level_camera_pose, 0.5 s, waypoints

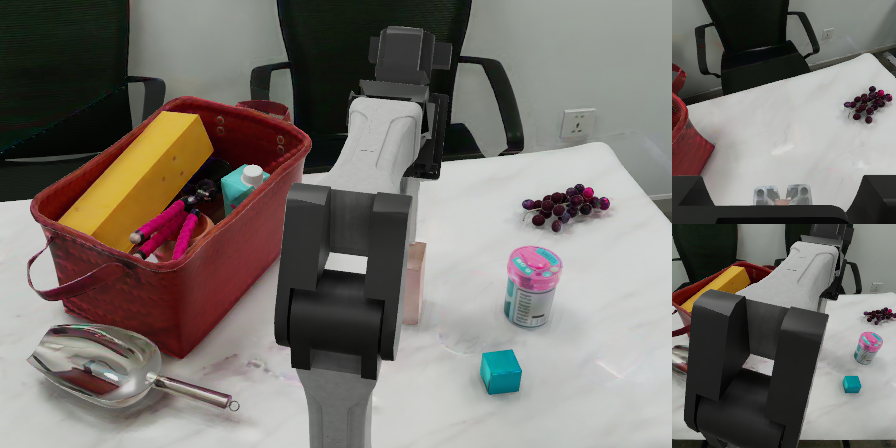R 84 597 894, 15 60 79, 98 0 -18, 37. Camera 821, 0 60 80, 100 0 0
R521649474515560579598500482037

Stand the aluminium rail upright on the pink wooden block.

R521656472514565575598500481020
